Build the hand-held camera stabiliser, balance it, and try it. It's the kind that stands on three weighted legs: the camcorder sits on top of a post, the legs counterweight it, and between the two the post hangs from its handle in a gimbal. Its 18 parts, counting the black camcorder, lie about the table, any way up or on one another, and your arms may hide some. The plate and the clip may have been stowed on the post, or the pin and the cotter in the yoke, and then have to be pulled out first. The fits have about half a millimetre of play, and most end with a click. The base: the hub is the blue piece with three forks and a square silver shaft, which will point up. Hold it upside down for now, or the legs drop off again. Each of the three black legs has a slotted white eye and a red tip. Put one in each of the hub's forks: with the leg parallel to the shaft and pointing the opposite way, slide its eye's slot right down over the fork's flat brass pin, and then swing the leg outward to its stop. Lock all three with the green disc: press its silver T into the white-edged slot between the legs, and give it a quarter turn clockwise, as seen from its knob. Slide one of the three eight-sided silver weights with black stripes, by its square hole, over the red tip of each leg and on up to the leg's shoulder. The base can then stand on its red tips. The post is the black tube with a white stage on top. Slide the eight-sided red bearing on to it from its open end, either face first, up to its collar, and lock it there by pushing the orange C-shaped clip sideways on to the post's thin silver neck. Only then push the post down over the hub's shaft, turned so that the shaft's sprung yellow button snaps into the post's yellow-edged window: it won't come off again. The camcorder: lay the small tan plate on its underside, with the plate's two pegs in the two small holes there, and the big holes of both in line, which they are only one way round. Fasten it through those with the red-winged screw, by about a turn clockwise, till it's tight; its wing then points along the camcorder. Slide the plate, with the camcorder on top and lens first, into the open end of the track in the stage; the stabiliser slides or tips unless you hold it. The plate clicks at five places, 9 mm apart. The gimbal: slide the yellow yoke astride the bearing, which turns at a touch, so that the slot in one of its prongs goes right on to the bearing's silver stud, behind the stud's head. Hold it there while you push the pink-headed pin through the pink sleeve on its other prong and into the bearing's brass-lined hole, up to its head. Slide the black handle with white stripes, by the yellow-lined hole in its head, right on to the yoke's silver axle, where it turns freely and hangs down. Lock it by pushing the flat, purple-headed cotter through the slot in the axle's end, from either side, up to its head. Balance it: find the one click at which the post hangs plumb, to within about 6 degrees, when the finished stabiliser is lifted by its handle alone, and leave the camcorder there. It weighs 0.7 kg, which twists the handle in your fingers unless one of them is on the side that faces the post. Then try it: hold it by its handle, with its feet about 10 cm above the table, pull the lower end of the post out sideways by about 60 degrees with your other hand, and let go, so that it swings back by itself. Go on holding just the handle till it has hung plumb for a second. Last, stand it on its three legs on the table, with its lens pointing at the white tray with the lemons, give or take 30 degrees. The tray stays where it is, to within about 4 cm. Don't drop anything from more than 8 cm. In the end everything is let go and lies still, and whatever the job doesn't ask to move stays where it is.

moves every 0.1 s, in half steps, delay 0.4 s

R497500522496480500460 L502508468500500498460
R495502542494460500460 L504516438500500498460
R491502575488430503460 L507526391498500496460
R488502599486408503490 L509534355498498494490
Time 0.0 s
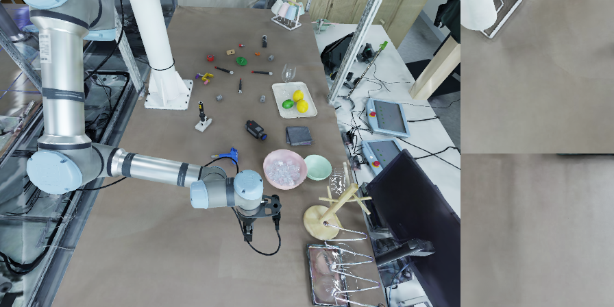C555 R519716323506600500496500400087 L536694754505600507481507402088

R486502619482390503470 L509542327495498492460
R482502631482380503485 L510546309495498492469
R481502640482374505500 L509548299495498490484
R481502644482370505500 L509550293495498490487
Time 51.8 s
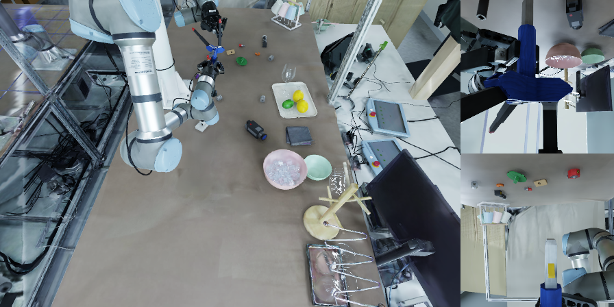C555 R482674521516500599401495516020 L490646522532527409594505535013

L500504500
hold
hold
hold
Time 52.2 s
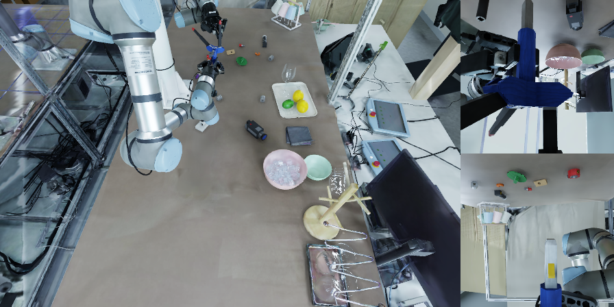C555 R482674521516500599401495516020 L490647522532527409594505535013

L504502502495500512490
L510502503492500525490
L520504507485500541490
L527506510480500555490
L531510512476500566490
L535514514475500572490
L535518514473500576490
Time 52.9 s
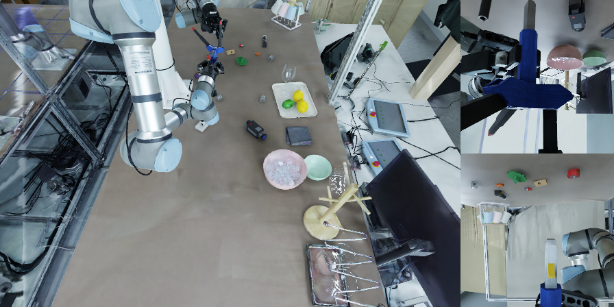C555 R482674521516500599401495516020 L491647522530527409593512534013

L535520514473500576490
L533524512473502578490
L531526512471502578490
L529530510473502578490
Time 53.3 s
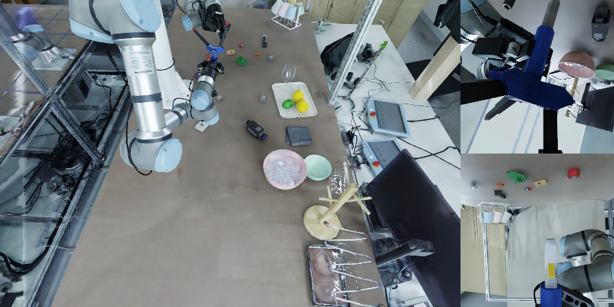C555 R482674521516500599401495516020 L494648523524525406587536532013

L527530510473502576490
L521530509474502570490
L519528509478502564490
L512520505485500545490
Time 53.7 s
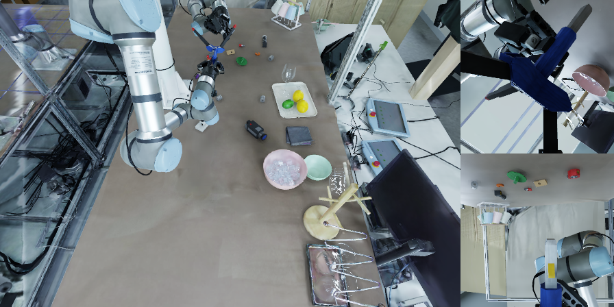C555 R482674521516500599401495516020 L499652525516519403568569525013

L508514503490500529490
L504506502495500516490
L502502500497500508490
hold
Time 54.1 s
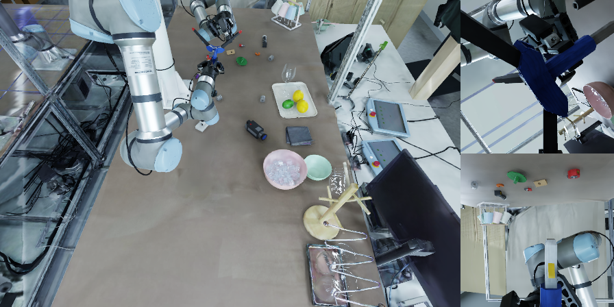C555 R482674521516500599401495516020 L501655526511513401545587517013

L500500500500500502515
L500500500500500500515
L500498500500500500515
L500498500500500500515
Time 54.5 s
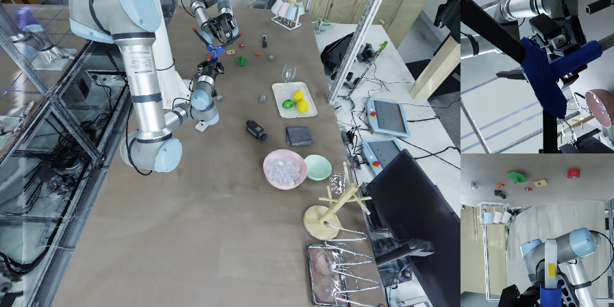C555 R482674521516500599401495516020 L502656526511511401539591515013

L500498500500500500514
hold
hold
hold
